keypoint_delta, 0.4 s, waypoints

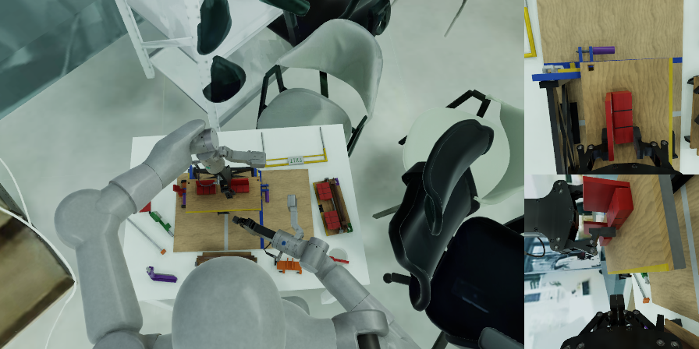R -84 1130 342, -87 19 46, 19 98 -5, 0. L -102 1129 449, 25 96 -11, 4 -12 -99, 28. Camera 1278, 0 92 40, 100 1 0

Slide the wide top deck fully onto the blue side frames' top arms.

R481518497499495499498495498 L500500500499503528502496472
